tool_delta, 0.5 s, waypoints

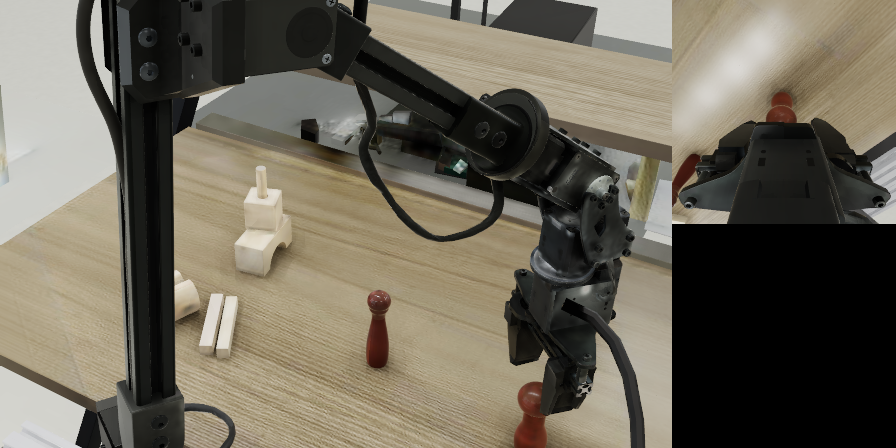R 142 428 455, 0 100 0, 26 0 -97, 42. Camera 502, 0 56 83, 100 0 0

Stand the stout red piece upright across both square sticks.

R502495524501502498499
